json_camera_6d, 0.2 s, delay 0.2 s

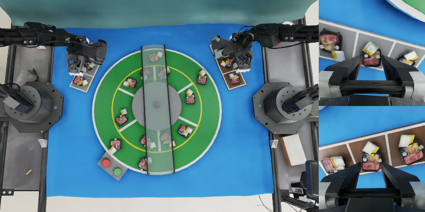R 305 -181 840, 0 24 97, -10 -97 24, 36. L -302 -170 838, 1 22 98, -9 97 -22, 37. Camera 795, 0 -23 -97
{"right": {"position": [0.305, -0.181, 0.840], "rotation": [-0.995, 0.098, -0.021, -0.100, -0.966, 0.237], "gripper": 0.036}, "left": {"position": [-0.302, -0.170, 0.838], "rotation": [0.996, 0.088, -0.028, -0.092, 0.971, -0.219], "gripper": 0.037}}

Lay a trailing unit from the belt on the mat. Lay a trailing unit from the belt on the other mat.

{"right": {"position": [0.306, -0.180, 0.839], "rotation": [-0.995, 0.097, -0.014, -0.097, -0.963, 0.253], "gripper": 0.049}, "left": {"position": [-0.304, -0.169, 0.837], "rotation": [0.996, 0.090, -0.022, -0.093, 0.967, -0.237], "gripper": 0.050}}
